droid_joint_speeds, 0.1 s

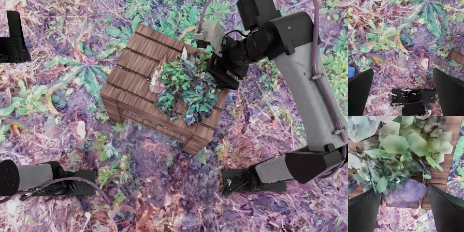R joints 20 92 102 -83 -25 -46, 271 -158 230, 10 48 -87, 95 -32 -6, 65. L joints 11 84 108 -85 6 9, 278 354 308, 49 0 -87, 1 -100 1, 87. Camera -19 10 850, 27 -6 -96, -2 -100 6

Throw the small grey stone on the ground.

[0.02, 0.00, 0.01, 0.01, 0.01, 0.01, 0.72, 0.00, 0.00, 0.00, 0.00, 0.00, 0.00, 0.00]
